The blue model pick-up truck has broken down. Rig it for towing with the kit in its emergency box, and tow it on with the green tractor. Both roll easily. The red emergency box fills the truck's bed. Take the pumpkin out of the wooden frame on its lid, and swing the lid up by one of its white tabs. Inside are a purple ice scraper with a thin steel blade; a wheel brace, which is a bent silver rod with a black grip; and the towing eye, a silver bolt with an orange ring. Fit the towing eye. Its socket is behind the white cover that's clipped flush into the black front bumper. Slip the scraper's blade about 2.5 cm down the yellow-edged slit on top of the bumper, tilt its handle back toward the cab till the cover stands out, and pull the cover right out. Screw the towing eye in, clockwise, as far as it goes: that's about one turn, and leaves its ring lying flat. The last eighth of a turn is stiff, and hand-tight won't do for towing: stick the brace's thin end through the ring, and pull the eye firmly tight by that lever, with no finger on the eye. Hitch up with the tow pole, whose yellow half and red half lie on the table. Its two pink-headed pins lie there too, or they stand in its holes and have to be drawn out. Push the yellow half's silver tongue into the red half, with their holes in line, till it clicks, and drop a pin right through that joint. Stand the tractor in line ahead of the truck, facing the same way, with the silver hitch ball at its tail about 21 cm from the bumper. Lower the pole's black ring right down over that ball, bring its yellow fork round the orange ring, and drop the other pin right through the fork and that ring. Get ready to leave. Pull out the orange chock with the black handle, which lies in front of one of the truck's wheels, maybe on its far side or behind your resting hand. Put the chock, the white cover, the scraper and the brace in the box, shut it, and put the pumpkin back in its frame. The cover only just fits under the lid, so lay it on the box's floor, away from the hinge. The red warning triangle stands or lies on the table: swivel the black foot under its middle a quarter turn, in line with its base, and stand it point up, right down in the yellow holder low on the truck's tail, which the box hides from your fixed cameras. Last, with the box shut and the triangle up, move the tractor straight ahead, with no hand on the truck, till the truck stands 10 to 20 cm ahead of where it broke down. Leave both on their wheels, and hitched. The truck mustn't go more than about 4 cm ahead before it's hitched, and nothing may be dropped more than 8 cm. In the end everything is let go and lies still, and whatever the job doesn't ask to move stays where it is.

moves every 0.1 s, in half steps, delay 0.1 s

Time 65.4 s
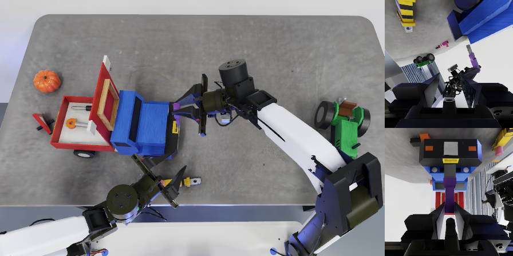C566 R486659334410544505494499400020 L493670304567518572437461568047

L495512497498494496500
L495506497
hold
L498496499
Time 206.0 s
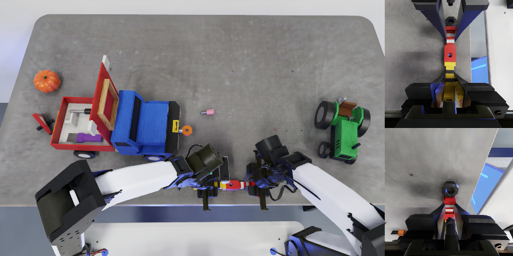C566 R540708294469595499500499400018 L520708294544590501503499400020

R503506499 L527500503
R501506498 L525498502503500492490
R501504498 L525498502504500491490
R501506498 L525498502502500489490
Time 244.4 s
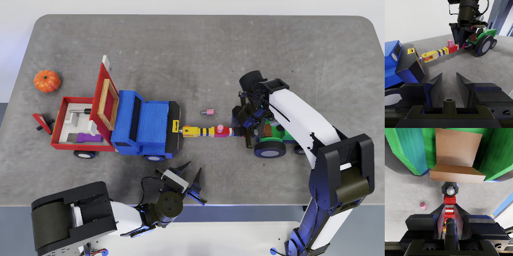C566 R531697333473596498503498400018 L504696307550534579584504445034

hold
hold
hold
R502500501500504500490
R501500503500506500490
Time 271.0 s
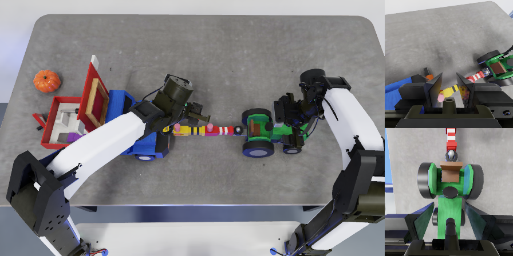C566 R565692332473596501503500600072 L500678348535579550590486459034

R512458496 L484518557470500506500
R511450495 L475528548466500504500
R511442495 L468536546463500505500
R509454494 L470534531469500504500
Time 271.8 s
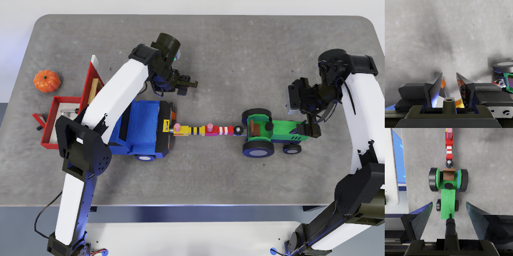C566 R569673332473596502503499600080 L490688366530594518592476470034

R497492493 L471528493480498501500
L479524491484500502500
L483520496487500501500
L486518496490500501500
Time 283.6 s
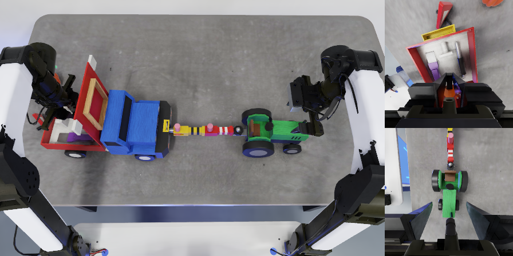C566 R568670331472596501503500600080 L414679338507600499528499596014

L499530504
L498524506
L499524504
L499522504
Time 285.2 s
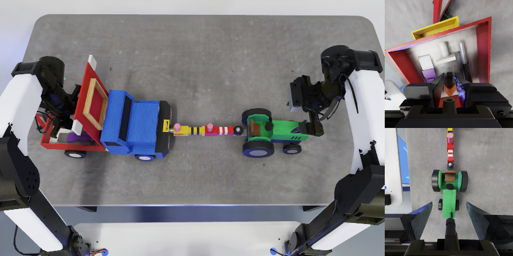C566 R568670331472596501503500600080 L414690338507600499529499596024

hold
hold
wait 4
L500478500
L500456500
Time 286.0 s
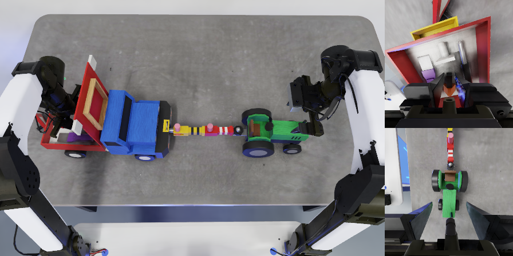C566 R568670331472596501503500600080 L414690339507600500529498596024

L501444496
L501442491
L487454480501512510500
L474468466501524520500
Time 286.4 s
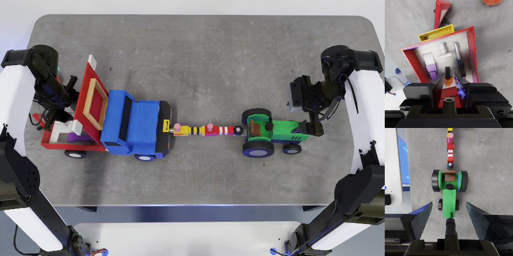C566 R568670331472596501503500600080 L414680339506600501530498595024

L464474464503532528500
L463476466505534529500
L466478471506534530500
L469478475506532530500
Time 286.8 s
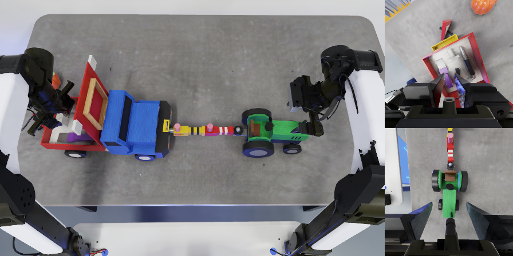C566 R568670331472596501503500600080 L408675333490599504548502588024

L469478477506532530505
L468478476506532530505
L471478479506532530500
L473478480508532532500
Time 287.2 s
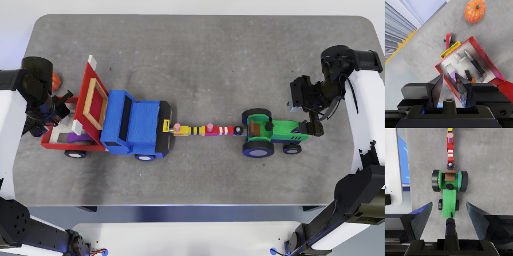C566 R568670331472596501503500600080 L403671328473596511564509576029

L476478482508532532500
L476476482508530532500
L479478481508530532505
L480478482510530533505
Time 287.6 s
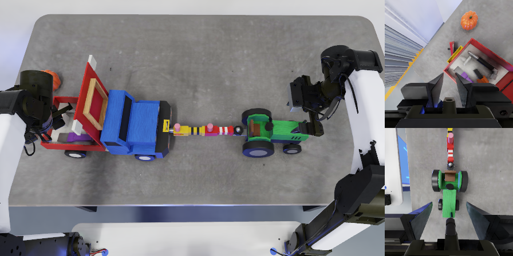C566 R568670331472596501503500600080 L399667323459588522576520562030

L484476485510530533500
L487474484510530533500
L489476483510530533500
L492476483510530533500
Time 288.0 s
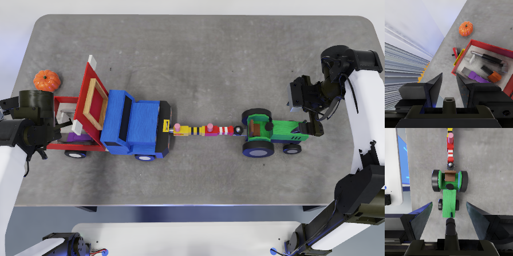C566 R568670331472596501503500600080 L397663319448578535581533548033

L495474485510528533500
L498474484511528534500
L504474483511528534506
L508474484510528533506
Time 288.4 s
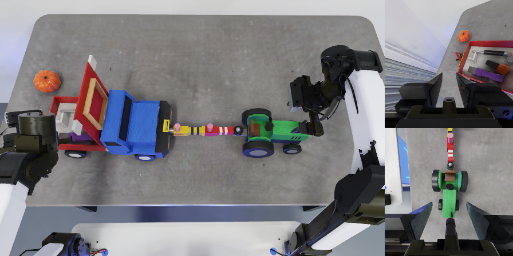C566 R568670331472596501503500600080 L397659314441563550581548534035

L511474483511526531500
L514474483512526532500
L521474483511526534500
L527474484511526534500
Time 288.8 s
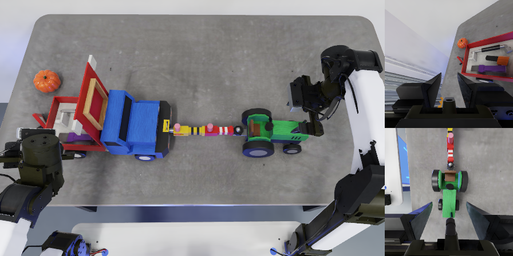C566 R568670331472596501503500600080 L400656311440548564574563522039

L531474482511524534505
L533474483512524532505
L537474484511524531500
L542476487510522533500
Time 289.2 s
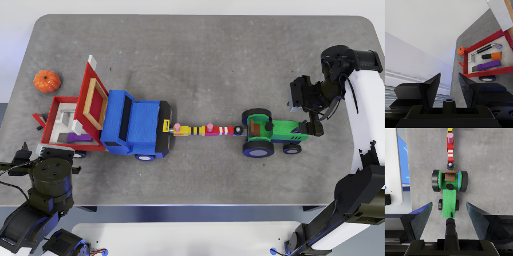C566 R568670331472596501503500600080 L407652307444531577561578513043

L544478488510522533500
L544478488508522532500
L546476492507524529505
L547478495507524529505
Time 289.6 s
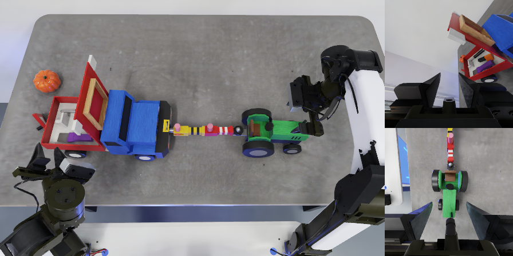C566 R568670331472596501503500600080 L417648305454516587544590507045

L545480496507524529500
L544480498506524528500
L526484500503516517500
L521484502503516514500
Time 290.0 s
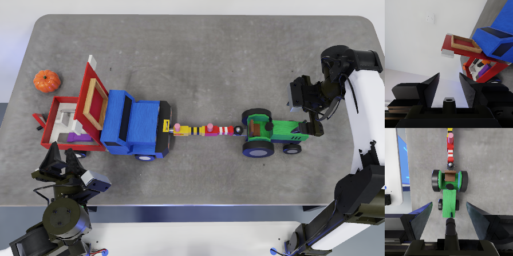C566 R568670331472596501503500600080 L426646305466506594526596503048

L527488503502518516500
L531488504502520516500
L519492500502514508500
L516494501503512507500
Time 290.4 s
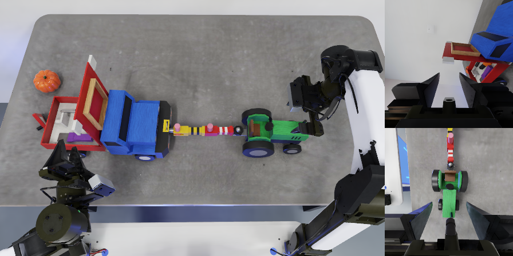C566 R568670331472596501503500600080 L431644305474503597516599501048

L516494501503512507500
L518492502503512507500
L518494502503512507500
L518494502503514507500
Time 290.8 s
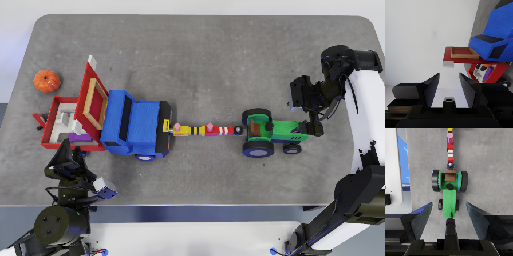C566 R568670331472596501503500600080 L433643305480502598509600500048

L518494502502512504500
L512496500502508501500
L506496499
L503496499
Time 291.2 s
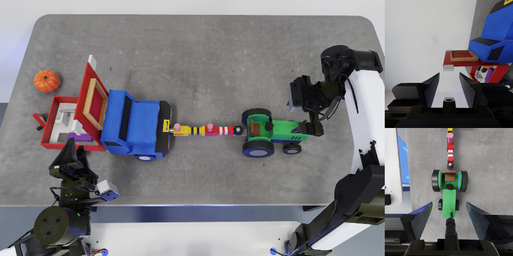C566 R568670331472596501503500600080 L436643306485501599504600500048

L500496500
L500496500
L501496498503502495500
hold
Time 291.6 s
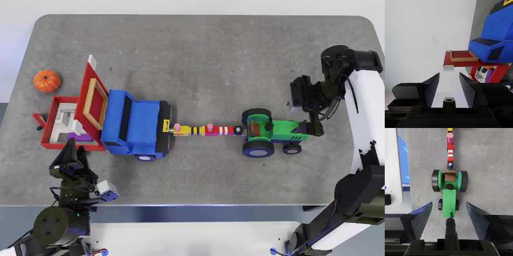C566 R568670331472596501503500600080 L436643306486501599504600500048

hold
hold
hold
hold
hold
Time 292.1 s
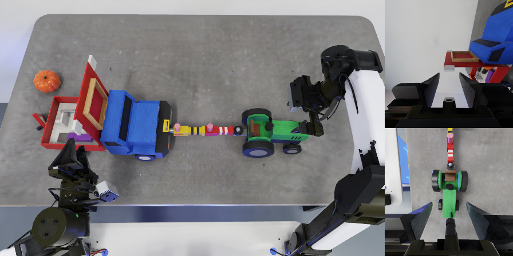C566 R568670331472596501503500600080 L436643306486500599506600501048

hold
L497500527498502499500
L495498552494502498500
L503500554495508497500
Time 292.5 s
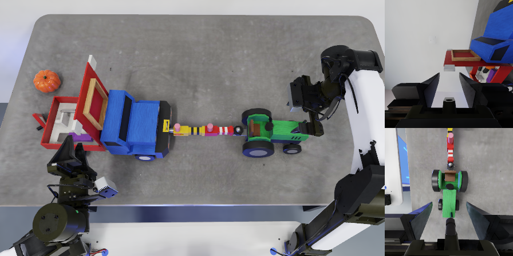C566 R568670331472596501503500600080 L434643309484501599505600500048

L507502548498508496500
L507498526501506496500
L506492509
L503492502502502497474
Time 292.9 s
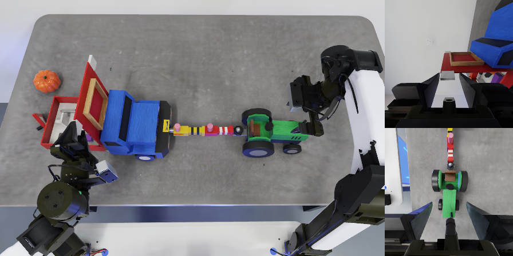C566 R568670331472596501503500600080 L435644316487503599505600498048

L502494501501500498474
L502496501501500498487
L502500501500500500491
L502500501500500500491
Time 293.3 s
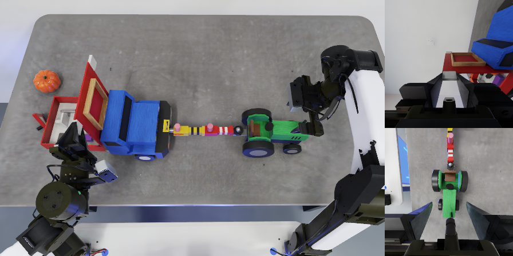C566 R568670331472596501503500600080 L435643316487502599506600499032

L502500501500500500491
L490500501498498492490
L480502501498494484490
L466506501497490472490
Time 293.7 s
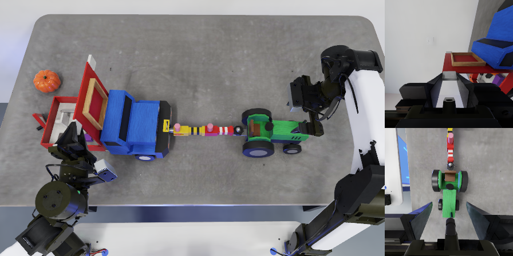C566 R568670331472596501503500600080 L434643316486503599508600498032

L458508501498486463490
L456512502496484459490
L456516502494486458490
L458518501494488458490
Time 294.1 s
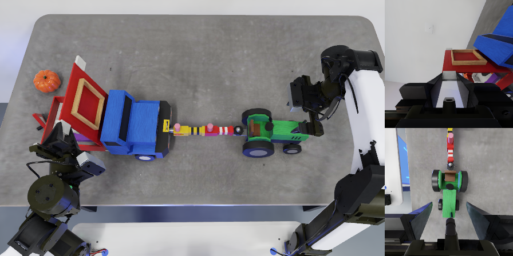C566 R568670331472596501503500600080 L425644316477509597529596498032

L461520501494490458490
L464522500493490460490
L467524500493490460490
L468526501491490458490
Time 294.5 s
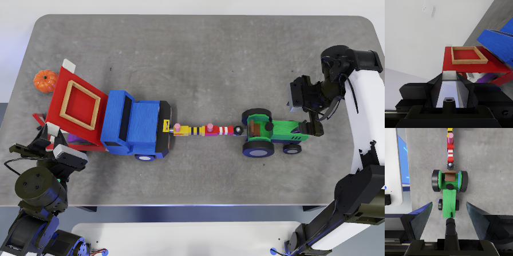C566 R568670331472596501503500600080 L416648317472520594551586497032

L468528501491492458490
L471530500490492460490
L474530500492492461490
L476532501492494461490
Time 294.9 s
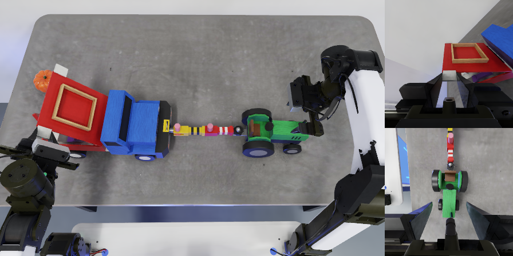C566 R568670331472596501503500600080 L409654317471532590569572496032

L477534499490494460490
L478536500490494460490
L481538500489494462490
L486538500491496463490
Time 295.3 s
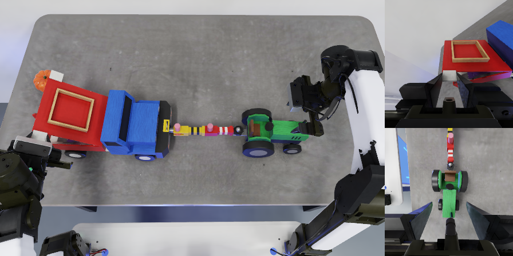C566 R568670331472596501503500600080 L403661317476545586584554496032

L486540500491496463490
L488540500491496463490
L491542499490498465490
L494542498490498465490
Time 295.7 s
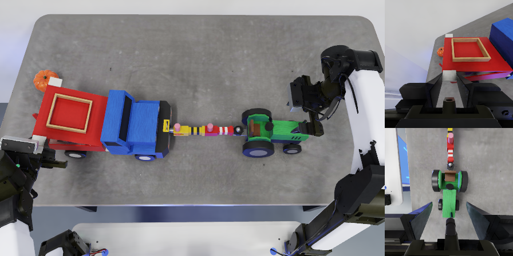C566 R568670331472596501503500600080 L399669317484555582594534496032

L496544499491498466490
L498542499492498468490
L501536498493500471490
L501530498494500477490
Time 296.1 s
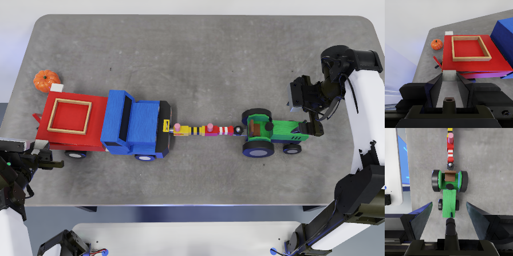C566 R568670331472596501503500600080 L397677317494562578599514496032

L504518498497500486490
L506516499498500489490
L506518499496500488490
L506520499497500486490
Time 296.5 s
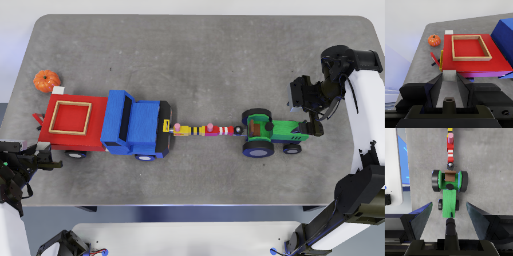C566 R568670331472596501503500600080 L397680317499564577600506496032

L506518499497500486490
L504518498499500487490
L506520499499500487490
L506514499499500490490
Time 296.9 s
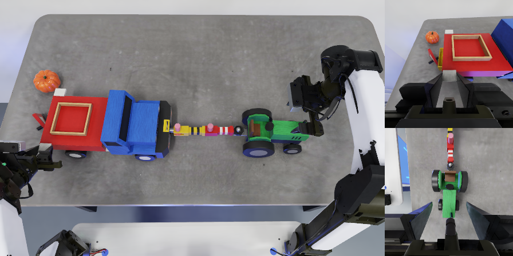C566 R568670331472596501503500600080 L397683317503565576600500496032

L508514498498500492490
L509514497497500491490
L511514495497500491517
L512514496497500491517
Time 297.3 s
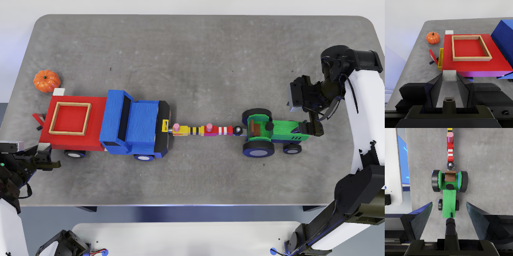C566 R568670331472596501503500600080 L396683317504564577600499496035

L509510497496502495511
hold
hold
L499496502
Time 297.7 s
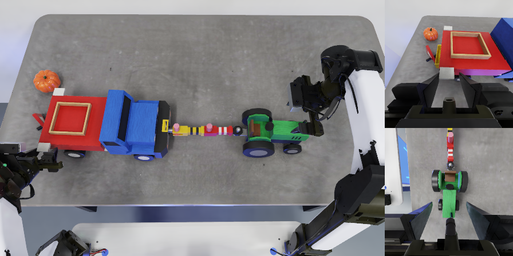C566 R568670331472596501503500600080 L398685317506566575600494497048

hold
hold
hold
hold
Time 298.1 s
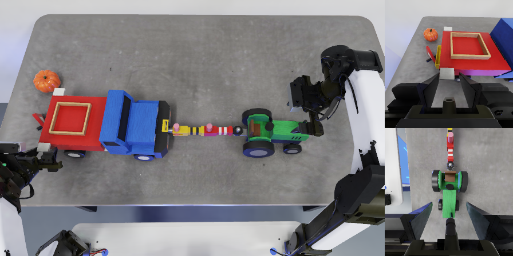C566 R568670331472596501503500600080 L397685317506565575600495496048

hold
L500488486
L498474470
L499468461
L501472458
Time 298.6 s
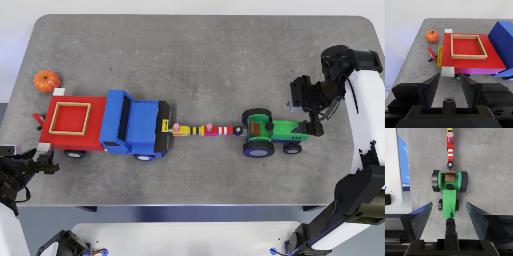C566 R568670331472596501503500600080 L397681314505565576600496496048

L487470491486498496500
L469464525471494493500
L459476547467488495500
L463494552466486497500
